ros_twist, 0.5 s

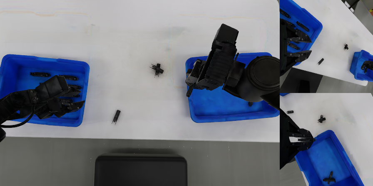R 441 -172 122, 0 0 -100, -40 -92 0, 14. L 387 217 111, 20 -43 -88, -90 -43 0, 31. Camera 300 8 851, 14 0 -99, 2 -100 0

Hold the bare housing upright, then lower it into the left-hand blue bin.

right_twist: {linear: {x: -0.025, y: 0.079, z: 0.002}, angular: {x: 0.00, y: 0.00, z: -0.23}}
right_gripper: {position: 0.000}
left_twist: {linear: {x: -0.035, y: -0.108, z: 0.030}, angular: {x: -0.23, y: -0.13, z: 0.23}}
left_gripper: {position: 0.032}
